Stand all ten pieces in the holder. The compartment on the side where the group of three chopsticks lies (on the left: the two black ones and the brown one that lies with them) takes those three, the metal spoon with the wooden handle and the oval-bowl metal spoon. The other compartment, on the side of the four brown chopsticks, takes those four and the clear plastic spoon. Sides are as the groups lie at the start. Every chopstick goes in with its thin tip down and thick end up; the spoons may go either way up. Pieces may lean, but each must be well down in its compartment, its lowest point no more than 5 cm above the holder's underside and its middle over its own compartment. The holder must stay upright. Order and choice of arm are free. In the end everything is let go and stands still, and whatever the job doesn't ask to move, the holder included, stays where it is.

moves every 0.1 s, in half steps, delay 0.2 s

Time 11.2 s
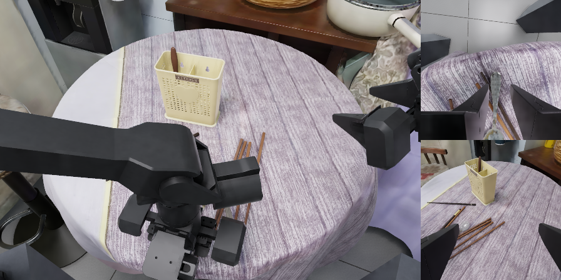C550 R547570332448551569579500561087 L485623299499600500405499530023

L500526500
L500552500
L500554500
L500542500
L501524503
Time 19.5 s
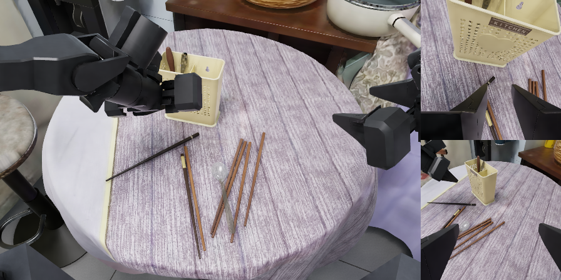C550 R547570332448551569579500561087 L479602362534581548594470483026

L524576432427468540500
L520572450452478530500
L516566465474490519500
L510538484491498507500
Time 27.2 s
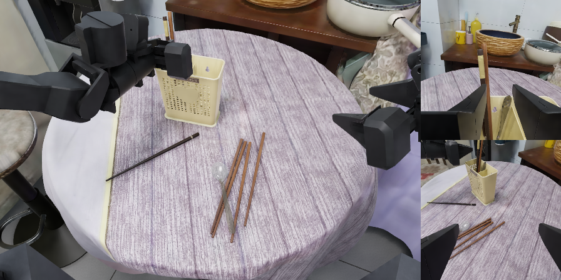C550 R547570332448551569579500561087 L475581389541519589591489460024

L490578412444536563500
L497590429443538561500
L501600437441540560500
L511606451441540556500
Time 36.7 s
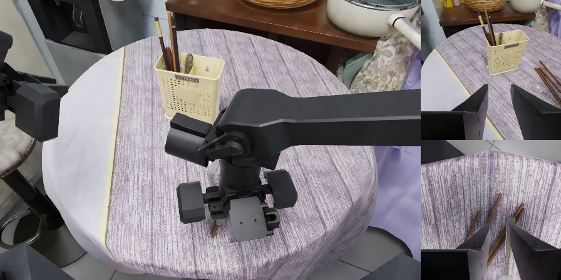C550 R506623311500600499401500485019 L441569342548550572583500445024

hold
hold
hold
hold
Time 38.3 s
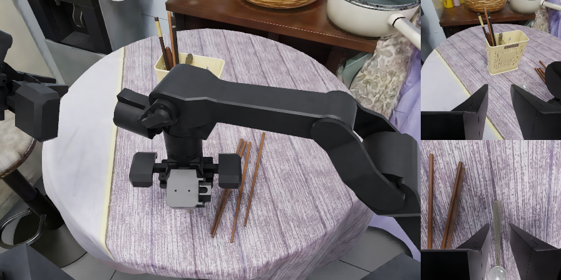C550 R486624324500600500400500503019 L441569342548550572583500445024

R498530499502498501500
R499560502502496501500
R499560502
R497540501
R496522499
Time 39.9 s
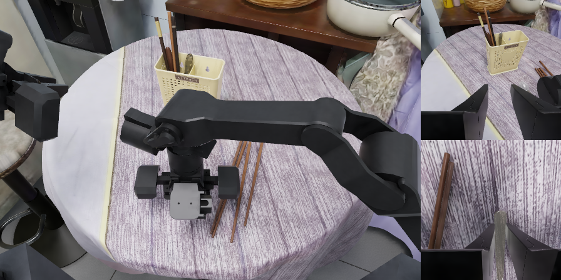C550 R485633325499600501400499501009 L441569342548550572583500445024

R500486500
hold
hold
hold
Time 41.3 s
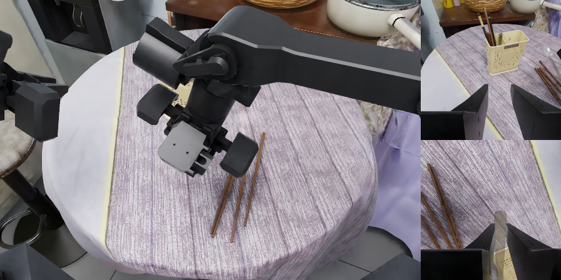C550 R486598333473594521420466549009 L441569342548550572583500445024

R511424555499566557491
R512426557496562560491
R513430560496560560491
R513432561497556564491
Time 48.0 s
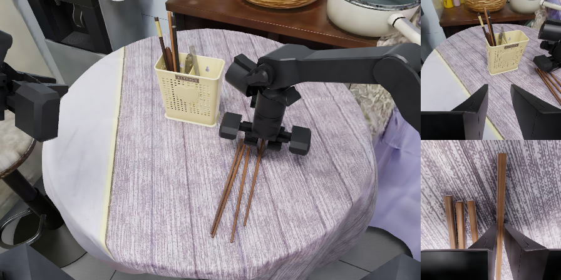C550 R526636356500600499596499472005 L441569342548550572583500445024

hold
R500488500
R501476498
R501460498
R500446500
R499464502
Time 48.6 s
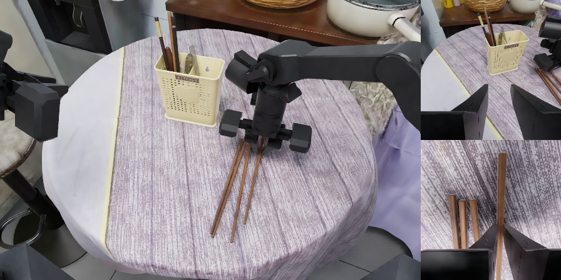C550 R526634356500600499596499472004 L441569342548550572583500445024

R500488500
hold
hold
hold
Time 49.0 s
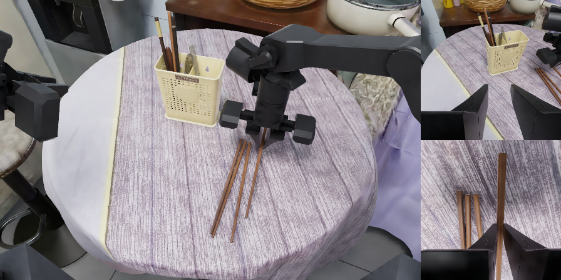C550 R526627356501600499596499472004 L441569342548550572583500445024

hold
R497462509504498501496
R494428517507496505496
R484388535528488516496
R481366548547480525496
R475358561562474528496
R473358565567472527496
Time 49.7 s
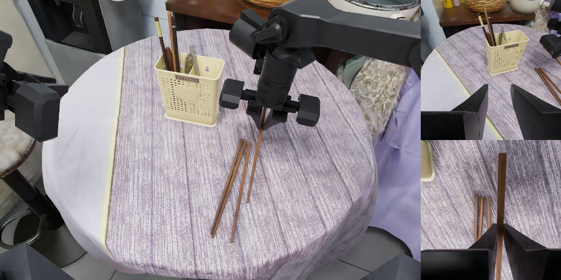C550 R525615359496600506597505475004 L441569342548550572583500445024

R473362567570474524496
R472360569573478521496
R469362570574482517496
R468364569575484515496
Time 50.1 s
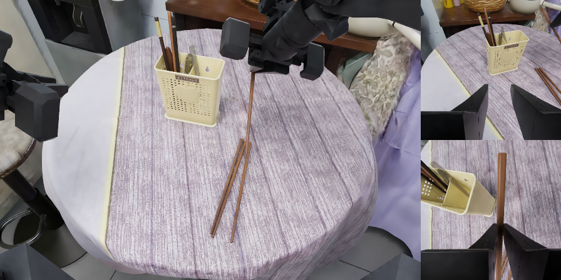C550 R517584375469581550595532506004 L441569342548550572583500445024

R465366570578488512496
R462366574579492510496
R449404573565496508496
R442438571552498508496
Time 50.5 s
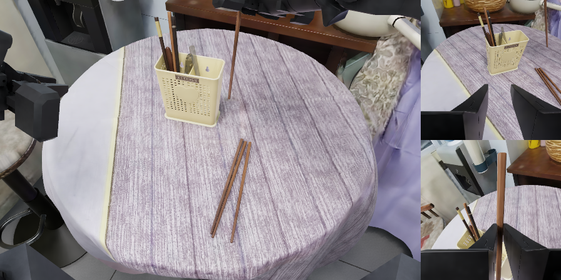C550 R510557391455541579589531534004 L441569342548550572583500445024

R454518535528498503496
R472576501512498502496
R480610485
R481608481
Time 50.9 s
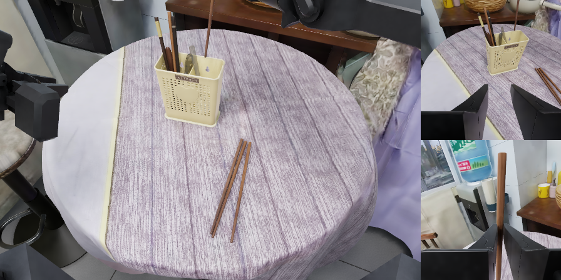C550 R500551401451513586586522545004 L441569342548550572583500445024

R485598482
R485594482
R488570485
R493550489
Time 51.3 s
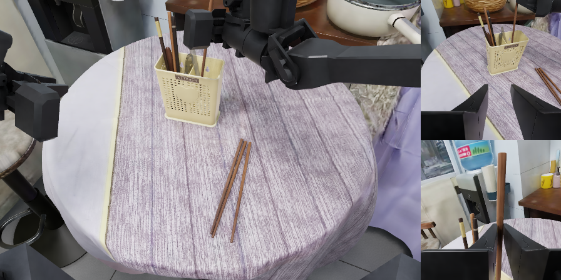C550 R497572397451513586586521546004 L441569342548550572583500445024

R497524497500500500520
R499508497500500500520
R500502500500500500517
hold
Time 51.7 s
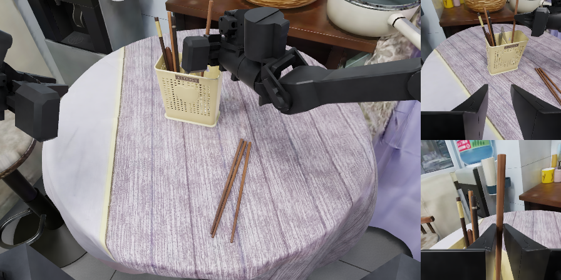C550 R495581395451513586586521546017 L441569342548550572583500445024

hold
hold
hold
R510506476497500501500
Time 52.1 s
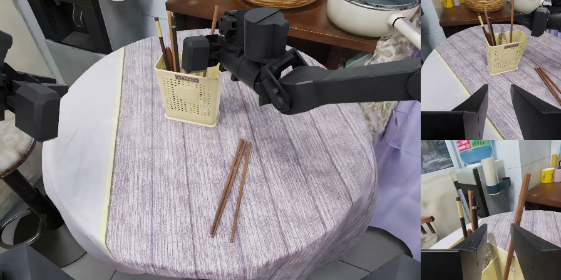C550 R495581395451513586586521546025 L441569342548550572583500445024

R521506450496498501500
R531532422467496497491
R535556404439494494491
R534570402419498489500
R529570411414504487500
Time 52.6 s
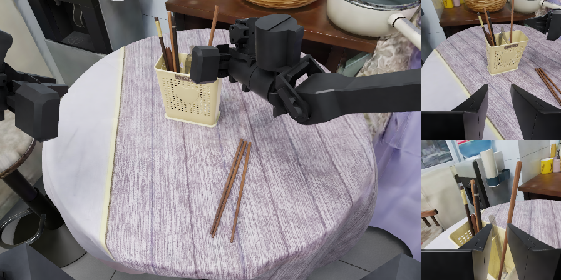C550 R500585384450526583586527543015 L441569342548550572583500445024

R528570414413512483500
R528574414414518479500
R527576416419524472500
R526576418420528468500
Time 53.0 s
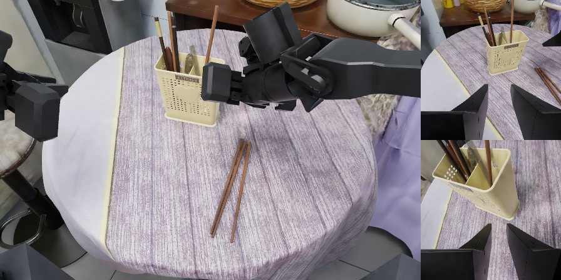C550 R507599365460573556591536518016 L441569342548550572583500445024

R526582418426532462500
R526588418432532459500
R517576438457520472500
R512566460478510484500
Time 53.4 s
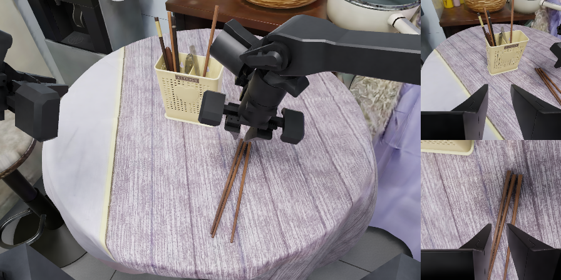C550 R513614347489598514598513483016 L441569342548550572583500445024

R504538482492502493500
R501510496
R499498502
hold
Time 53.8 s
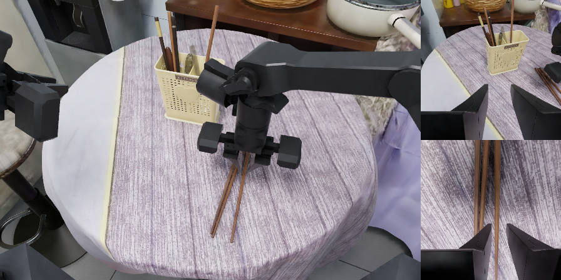C550 R515625339501600499597499475016 L441569342548550572583500445024

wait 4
R501526504
R502554511
R501556509
R499542502
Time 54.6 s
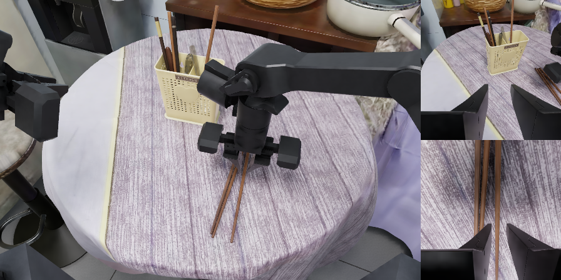C550 R516628340501600499597499475016 L441569342548550572583500445024

R500524500
R502516501
R499506502502500501484
R500504500500500500484
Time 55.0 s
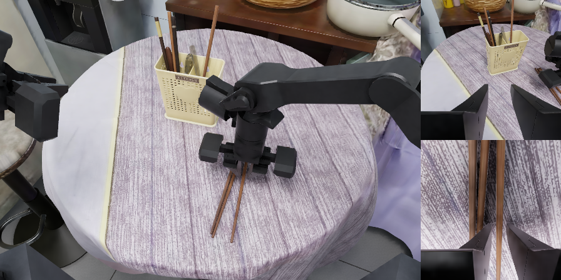C550 R516635341501600499597499475016 L441569342548550572583500445024

R498502499500500500495
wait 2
R500490500
R501478498
R500458500
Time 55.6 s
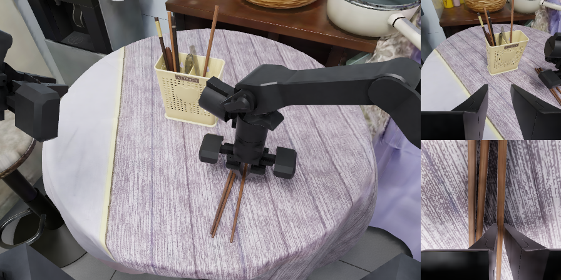C550 R516635341501600499597499475004 L441569342548550572583500445024

R500446500
R502464501
R500486500
hold
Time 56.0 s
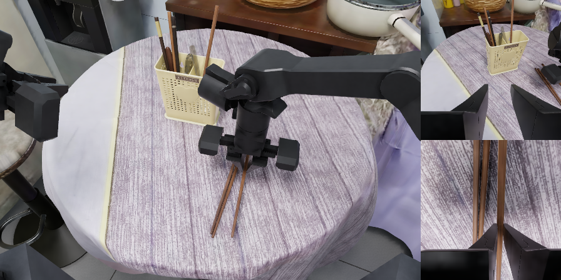C550 R516628341501600499597499475004 L441569342548550572583500445024

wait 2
R501464504503498503496
R499428510508496507496
R493388532527486520496
R490368547545478530496
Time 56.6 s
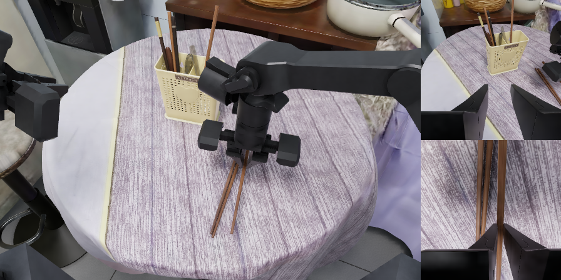C550 R515625341500600500597500476004 L441569342548550572583500445024

R486362565560472535496
R484366571564472535496
R481372580571476529496
R481372586574480526496
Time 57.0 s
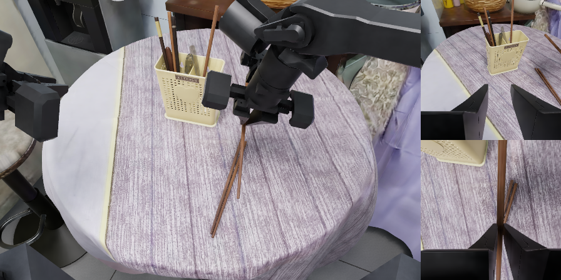C550 R512598352477593529597526496004 L441569342548550572583500445024

R479376590578484521496
R478380594579486517496
R476388600580494513496
R475392603581498511496
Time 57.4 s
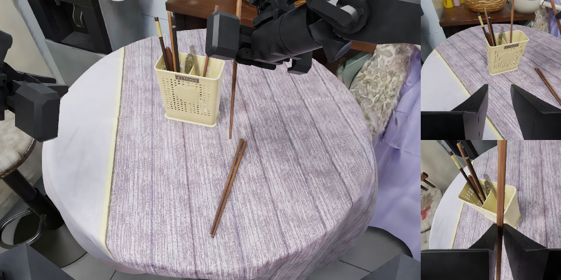C550 R507573371455562565589536527004 L441569342548550572583500445024

R469422608568504506496
R463450608554506504496
R466520560528504503496
R478578516510502501496
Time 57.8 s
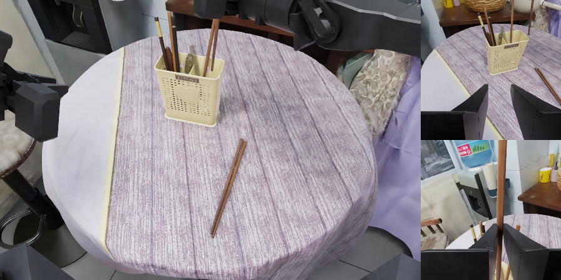C550 R501555393451519585586523545004 L441569342548550572583500445024

R481608487
R484610484
R486594485
R487590487
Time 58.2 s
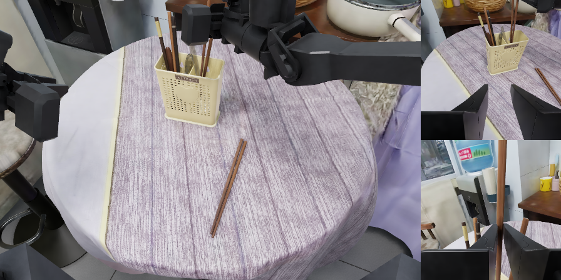C550 R496570396452512587587519546004 L441569342548550572583500445024

R489566488
R493550491
R496524494500500500521
R500508500502500501521
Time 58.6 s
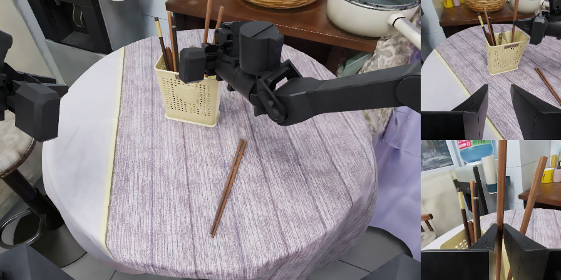C550 R494585393452512587587519546004 L441569342548550572583500445024

R502504501500500500517
hold
hold
hold
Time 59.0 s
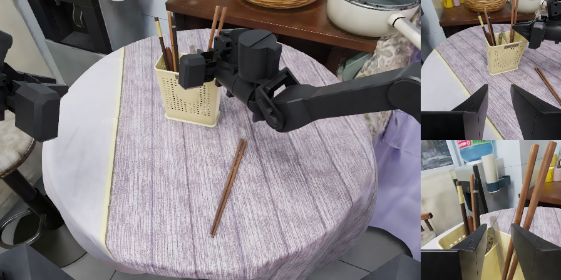C550 R494588393452512587587519546024 L441569342548550572583500445024

hold
R512496477497498501500
R526492454496496501500
R539502425463496496500
R543514407432494494500
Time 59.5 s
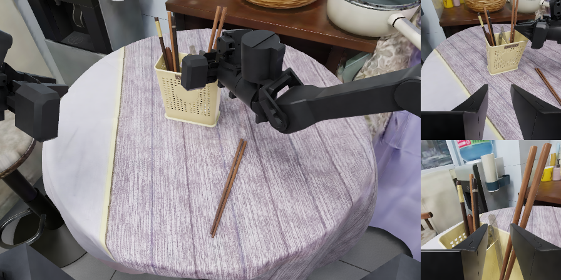C550 R496587390451512587587520546024 L441569342548550572583500445024

R543532405414502491500
R538546416413508489500
R530560426414516485500
R525568428415520481500
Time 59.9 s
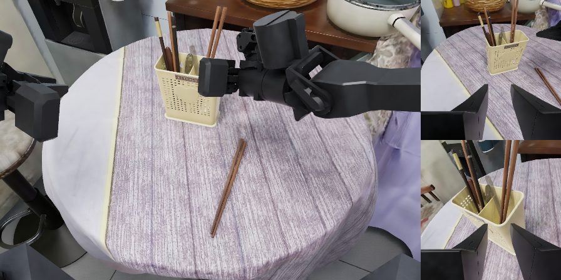C550 R503590374452545575587533537024 L441569342548550572583500445024

R522578438417528476500
R519584445421532473500
R513592451426536468500
R510596459430538463500
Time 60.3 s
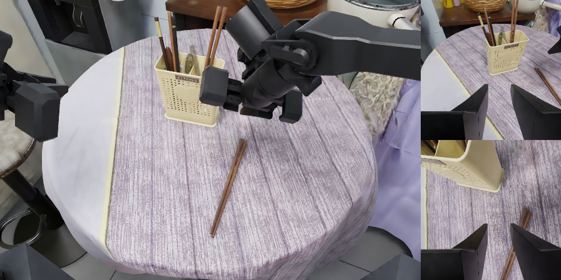C550 R510604358474589537596529497024 L441569342548550572583500445024

R505584472452528473500
R501572484474516485500
R498540493491506495500
R501514498
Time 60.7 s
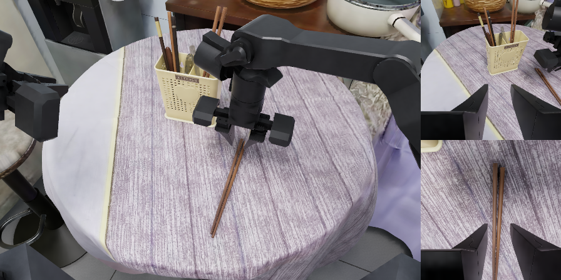C550 R513620351499600503595502469024 L441569342548550572583500445024

hold
hold
hold
hold
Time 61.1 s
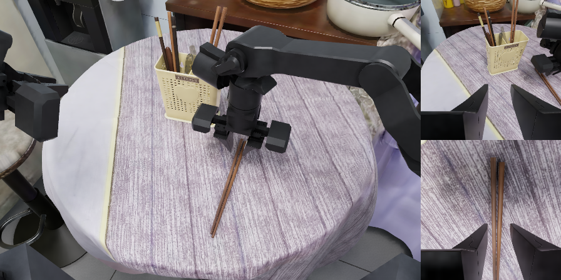C550 R512625350500600499594499467024 L441569342548550572583500445024

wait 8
R500528500
R497554497
R496556499
R498542499
R499524502
R502516501
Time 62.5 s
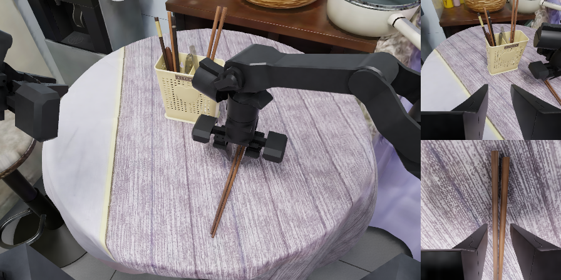C550 R512632350500600499594499467024 L441569342548550572583500445024

R502506501498500499476
R501504498498498499476
R501502498500500500489
R500502500500500500492
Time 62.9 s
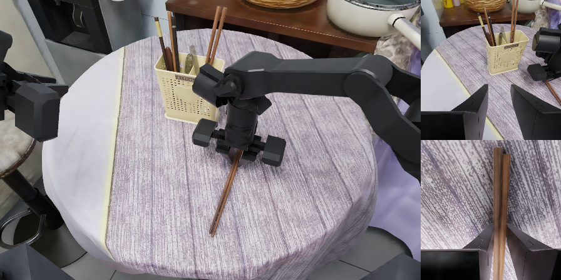C550 R512635350500600499594499467010 L441569342548550572583500445024

R501502498498500499491
R501502498498500499491
R501490498
R500476500
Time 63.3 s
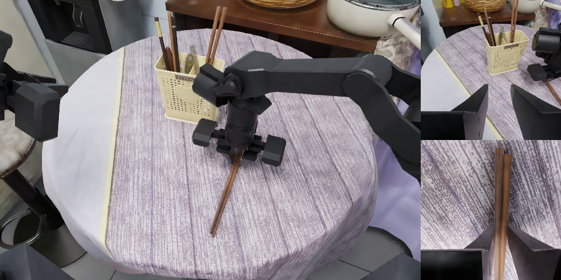C550 R512635350501600499594499467009 L441569342548550572583500445024

R501458498
R500446500502500501493
R499464497500500500494
R502486501500500500494
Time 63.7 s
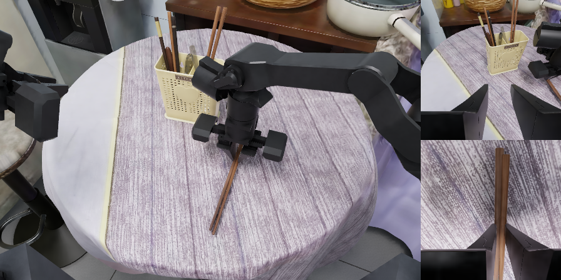C550 R512630350501600499594499467006 L441569342548550572583500445024

R500500500500500500492
R502500501500500500492
R502500501500500500491
hold
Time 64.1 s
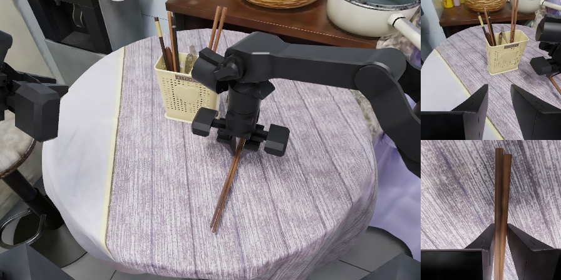C550 R512627350501600499594499467009 L441569342548550572583500445024

R499464508504498501491
R497430514507496505491
R490388535528484518491
R491368550545474528491
R485360561563466532491
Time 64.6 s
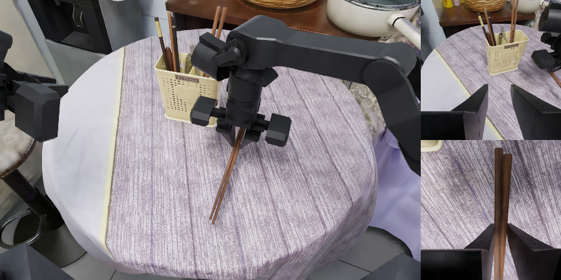C550 R511618352497600503595504469010 L441569342548550572583500445024

R487360561570466531491
R486362565574470524491
R483360566578472521491
R484360571581478516491
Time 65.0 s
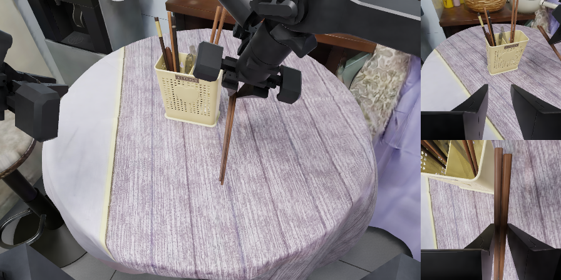C550 R508591365471587540595531499010 L441569342548550572583500445024

R484362571582482514491
R484364571581490509491
R483364574583496505491
R475398578571502503491
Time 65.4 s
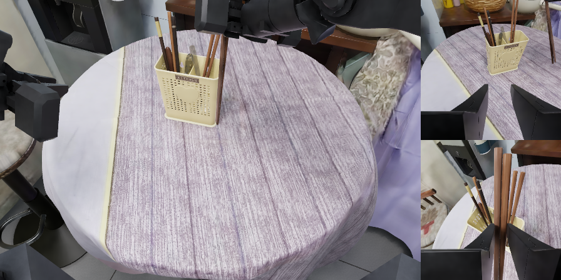C550 R503563380454550573588533533010 L441569342548550572583500445024

R466434581556504503491
R473514548532504500491
R483576511513502500491
R486610491
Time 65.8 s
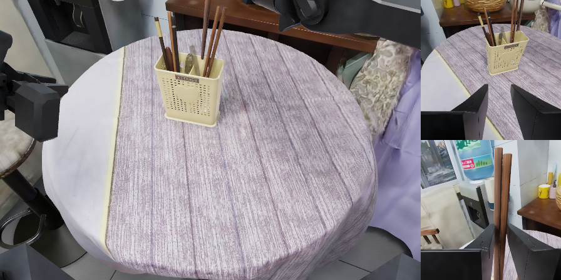C550 R497546396452512587587517546010 L441569342548550572583500445024

R487610489
R489600490
R491592490
R493568491
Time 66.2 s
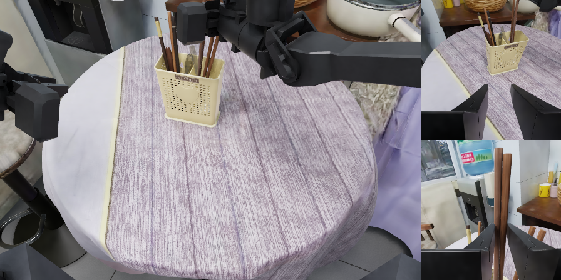C550 R495566394452510587588515546010 L441569342548550572583500445024

R494550494
R497526497502500501520
R500510500502500501520
R500500500500500500517
